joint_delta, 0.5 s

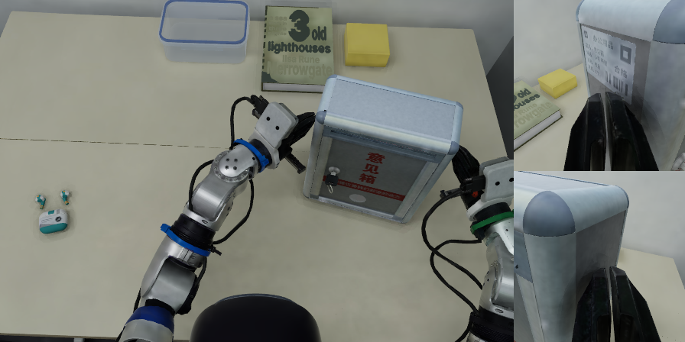R joints -21 -51 -27 2 36 29 32, 383 -311 231, 97 24 -7, 24 -97 9, 0. L joints -69 8 -19 31 -23 24 -20, 452 -85 224, 65 -75 -9, -76 -65 -8, 0. Camera 2 3 870, 48 0 -88, 0 -100 0

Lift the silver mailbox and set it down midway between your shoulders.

R483516527480511497517500 L487475492510496486488500
